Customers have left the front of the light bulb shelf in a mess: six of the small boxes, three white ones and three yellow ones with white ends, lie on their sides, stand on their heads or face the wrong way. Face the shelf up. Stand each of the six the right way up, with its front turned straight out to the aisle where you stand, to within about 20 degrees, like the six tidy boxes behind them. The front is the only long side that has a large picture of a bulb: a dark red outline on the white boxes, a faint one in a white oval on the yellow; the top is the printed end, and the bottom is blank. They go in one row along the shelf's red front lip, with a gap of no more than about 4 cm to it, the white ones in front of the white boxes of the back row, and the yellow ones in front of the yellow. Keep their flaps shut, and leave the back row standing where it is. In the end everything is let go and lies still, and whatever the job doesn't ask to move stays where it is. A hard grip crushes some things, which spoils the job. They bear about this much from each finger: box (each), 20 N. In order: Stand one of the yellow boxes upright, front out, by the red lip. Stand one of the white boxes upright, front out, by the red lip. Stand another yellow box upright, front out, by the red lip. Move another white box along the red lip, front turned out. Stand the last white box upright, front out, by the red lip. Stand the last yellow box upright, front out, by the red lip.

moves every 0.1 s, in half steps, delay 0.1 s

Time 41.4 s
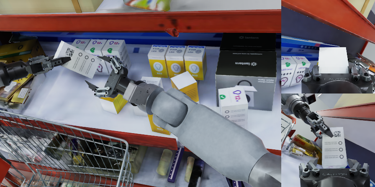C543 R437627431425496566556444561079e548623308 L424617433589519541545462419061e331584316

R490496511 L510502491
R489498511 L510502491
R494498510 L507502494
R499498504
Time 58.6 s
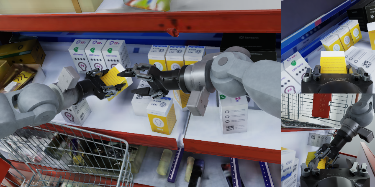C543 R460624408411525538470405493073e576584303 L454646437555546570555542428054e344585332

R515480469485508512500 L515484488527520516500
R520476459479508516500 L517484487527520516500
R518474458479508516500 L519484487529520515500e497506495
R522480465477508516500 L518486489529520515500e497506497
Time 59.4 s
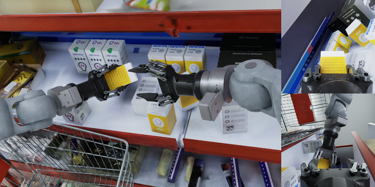C543 R470617400412518543492403523073e584582291 L462639432568531567521579442054e343583331

R531496498475508515500 L520488490527518517500
R532494502476508517500 L520486490527518517500
R535494505476510517500 L522486488527520516500
R536496505477510514500 L520486490529520515500e503504503
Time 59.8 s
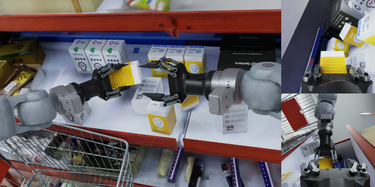C543 R476616401412515546506409541073e585581287 L466636430573527562503591458054e344582333

R536496503477510514500 L519488493529520515500e505504503
R536494503475510515500 L521488492527520516500
R535496501475510515500 L519486493529518515500
R536494503477510516500e509508473 L520484490529520515500
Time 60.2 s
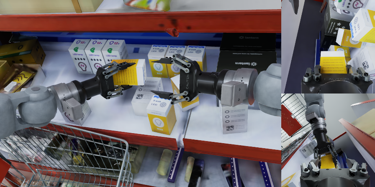C543 R484616401414513549519419556073e587580284 L471633427579523556487597478054e345582334

R535496501477510516500e509512473 L520490489527520516500
R536500503476512517500 L519486493528520513500
R535504505476512517500 L520488490528522513500
R531508506476510517500 L519488493528522513500
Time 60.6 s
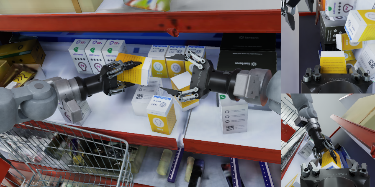C543 R491616402417512554533433566073e589581279 L476631424585521548475597502054e347580336

R530514511476510517500 L519486495528522513500
R531520516475510515500 L521488492528522511500
R529524517475510515500 L521488492528522511500e513504511
R525524522477510514500e498522499 L522490490528522511500e516504512
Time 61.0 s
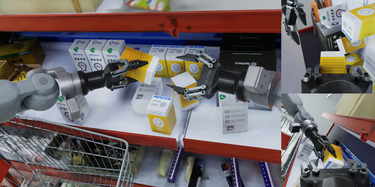C543 R497618404419511557545451574073e589582278 L480628421591520537469591526054e350578339

R518528522477510514500e495524503 L523484492527522509500
R506522529479510516500 L531484483525522508500
R496520532484508510500 L534486480520518507500
R493512520491504505500 L523494486512510505500
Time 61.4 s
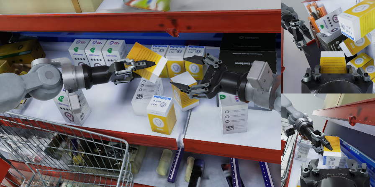C543 R499624410421512561555469577073e588585280 L487625417595521525469581549054e353578342

R490508517 L518496489
R482506519 L517498487
R478504518 L521496484
R486504516 L517496487
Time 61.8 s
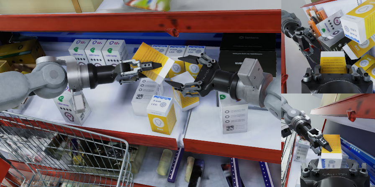C543 R495625413422512561556470578073e586587284 L491625414595521524469580551054e355577343

R492504515 L514494490
R491502513 L512494493
R491502513 L511494493
R490502511 L511496493
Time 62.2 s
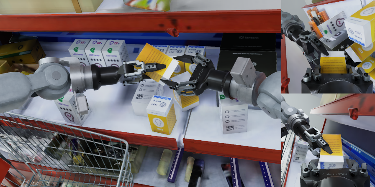C543 R493626415422512561556471578073e585587286 L493624413595521524469580551054e355577343

R491502513 L512496493
R496502509 L509496495
R502500506 L504496499e499510498
R505500503 Le499510498
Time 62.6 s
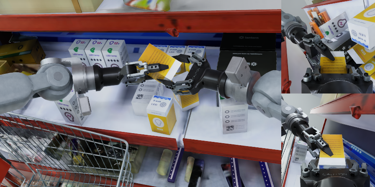C543 R491626416422512561556471578073e584588288 L494624411595521524469580551054e355577343

R503500503e499508498
hold
hold
hold
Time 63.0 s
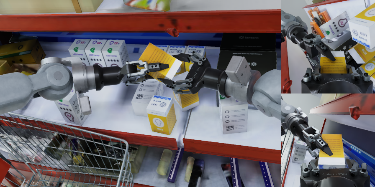C543 R491626416422512561556470577073e584589288 L494624411595521524469580551054e355578343

hold
hold
hold
hold
hold
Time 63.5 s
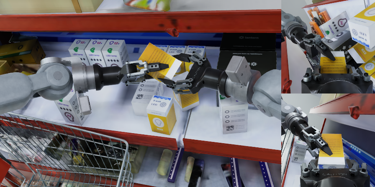C543 R492626416422512561556470577073e584589288 L494624412595521524469580551054e355578343

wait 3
R499500498500500500495
R498500499500500500495
R498500499501500502494
R498500499501498502494
R498498501500498500494
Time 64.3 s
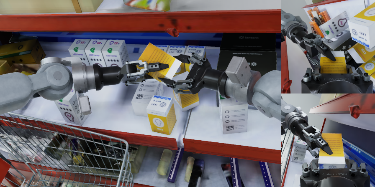C543 R491626416422512561556470577066e584589288 L494624412595521524469580551054e355578343

R501498502500500500494
R500498500500500500494
R498498501500500500494
R498498499500500500494
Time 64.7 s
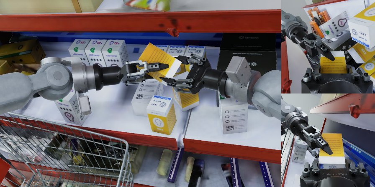C543 R491626416422512561556470577058e584589288 L494624412595521524469580551054e355578343

R500498500500500500494
R500500500500500500494
R502500501500500500494
R502500501500500500495
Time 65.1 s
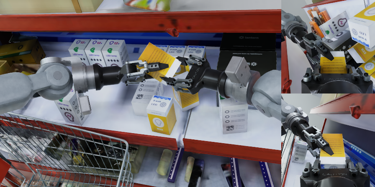C543 R491626416422512561556471578054e584589288 L494624412595521524469580551054e355578343

R502500501500500500495
R502500501500500500506 L499500498500502500520
L498500499500502500520
L476494496500500500515
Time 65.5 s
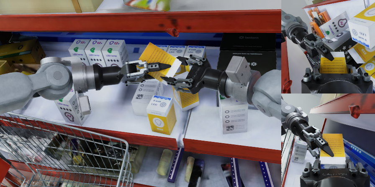C543 R492626416422512561556471577054e584589288 L494624412595521524470580552069e354578342

L454490490
L441486487
L444486484
L444486484
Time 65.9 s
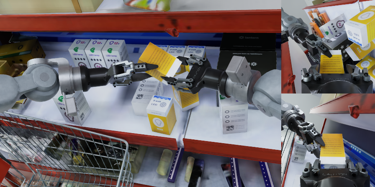C543 R491626416422512561556471578054e584589288 L485622410595521524469580551072e349577338

L444486484
L448486485501502502500e465500464
L453486488503504505500e471500468
R499500496509498487500 L466484488507508511500
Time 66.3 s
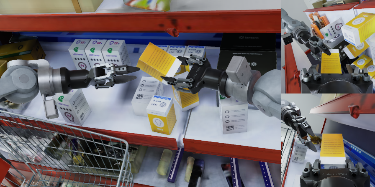C543 R491626416422512561556471578054e584589288 L473620407595522523468579552072e341575331

R498500492518494474500 L474482488510512516500
R497496490523494469500 L482478488513514519500
R498496492523494469500 L485482490516514521500
R497498490521492470500 L491486490516514521500
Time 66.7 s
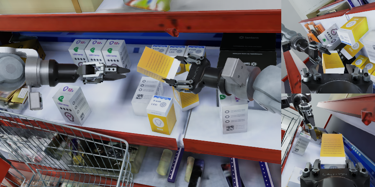C543 R491626415422518560546451574054e585586287 L468617405593533518464570561072e339572329

R498498492521492471500 L493486488514514521500
R498498492523492471500 L496486486514516521500
R497498490523492471500 L498488486516516521500
R497496490523492471500 L501490487516516521500e513458511
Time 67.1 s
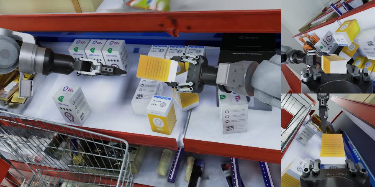C543 R491624414424527559526429566054e586583287 L466615403587547512460555573072e340566330

R498496492521492471500e504498491 L501492487516516521500e516452512
R498496492521492471500e504500491 L503494487516516523500
R498496492524492473500 L501498487514516523500
R497498490523492471500 L505492486516518521500
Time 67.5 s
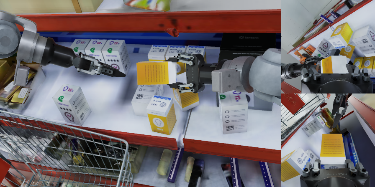C543 R491623412427533559506416554054e586581285 L466614400580559509461539583072e343557332

R497496490523492471500 L505494488516516521500e523448508
R497496490524490473500 L505496488516516521500e525438508
R497498490524490473500 L505498486516518521500
R497498490523492471500 L503502489516516521500
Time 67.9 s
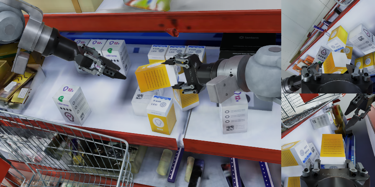C543 R490622411430537561486409540054e587579284 L467613399573568508466525591072e347549333

R495496491523492471500 L508500490516516523500
R495494491523490471500 L511498487514516523500e541432506
R497496490523492471500e502502491 L511498489514516521500e546424502
R497496490523492471500e504504491 L508502492514514523500
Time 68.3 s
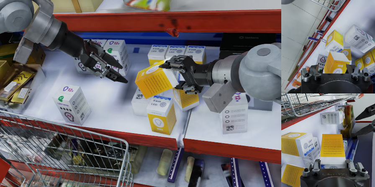C543 R489621409435542563464410523054e588577284 L468613397563577509474509596072e353540335

R495498489522492473500 L509506494514514523500
R495496491521492471500 L513502494514516523500e556438501
R497496490523492471500 L515502496514516523500e565428497
R495494489523492471500 L517504502515514525500
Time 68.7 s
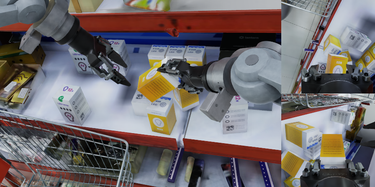C543 R488620406441545567442419504054e588576282 L471613396549586513486493599072e365528336

R495496489521492470500 L516506504514512523500
R491488488521492471500 L520510507511510520500
R489484489520494474500 L524514512511510520500e586448498
R489480489510496485500 L520524511506506513500e577452494
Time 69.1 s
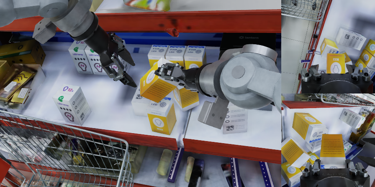C543 R487619404447546571428432491054e588575282 L475616396538591517495484599072e375520337

R487476491 L507524511
R491478496 L499524511
R493480498 L505518505e528484495
R493482498 L507514502e533478491
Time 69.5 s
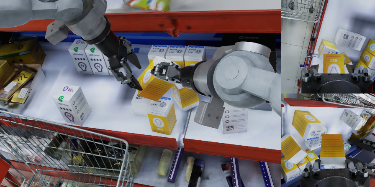C543 R485616403448547571425435488054e588573282 L477620398535592517497483598072e385516337

R493484498e500508500 L502512506
R493486498e500508500 L502514506
R493488498 L505514503
R493490498 L502510501e521488494
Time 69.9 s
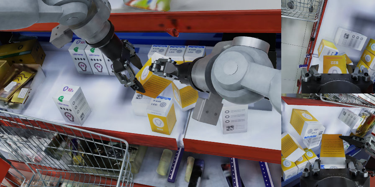C543 R484613402448547572425435488054e588574282 L478623399535592518497482598072e389514337

R495492497 L502504501e518484491
R496496499 L497500503
hold
hold
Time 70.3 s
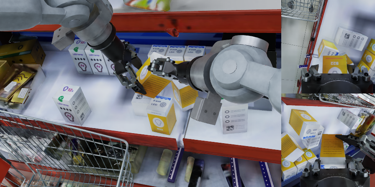C543 R484612402448547571425435488054e588574282 L479624399535592518497482598072e391513336

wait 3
L501500502500498500495
L501502502500498500495
L501502502500500500494
L501502502500500500494
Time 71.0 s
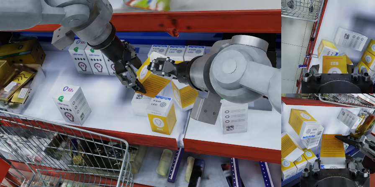C543 R484612402448547572425435488054e588574282 L479624399535592518496482598069e391513336

L500502500500500500494
L500502500500500500494
L500502500500500500494
L500502500500500500494
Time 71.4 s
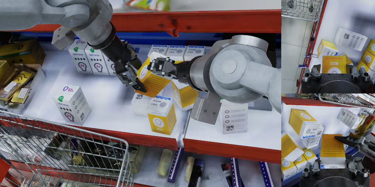C543 R484612402448547572425435488054e588574282 L479624399535592518496482598061e391513336

L500500500500500500494
L502500499500500500494
L501500498500500500494
L501500498500500500494
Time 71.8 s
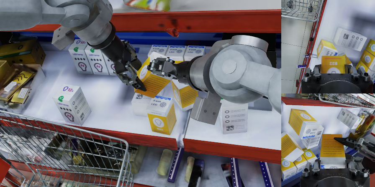C543 R484612402448547572425435488054e588574282 L478624400535592518496482598055e391513336

L501500496499500498494
L501500496499500498495
L501500496498502501495e505496497
L501500498500502500507e508494498
